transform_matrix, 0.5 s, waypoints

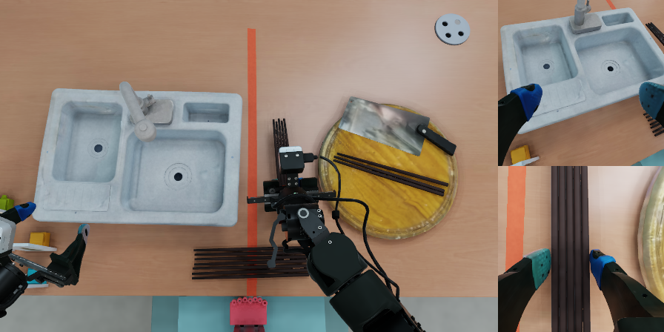R 312 -80 46, 50 3 -87, 6 -100 0, 34. L 224 300 232, 79 -36 -50, -36 -93 11, 92. Camera 150 1 869, 24 -1 -97, -1 -100 0
right matrix: 0.866 0.061 0.497 0.312 0.055 -0.998 0.026 -0.080 0.497 0.004 -0.868 0.046; gripper: 0.034
left matrix: 0.501 -0.361 0.786 0.224 -0.095 -0.926 -0.365 0.300 0.860 0.108 -0.499 0.232; gripper: 0.092

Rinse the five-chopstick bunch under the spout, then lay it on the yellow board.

right matrix: 0.851 0.160 0.500 0.310 0.146 -0.987 0.067 -0.076 0.504 0.017 -0.864 0.073; gripper: 0.030
left matrix: 0.499 -0.360 0.788 0.224 -0.094 -0.927 -0.364 0.300 0.861 0.108 -0.496 0.232
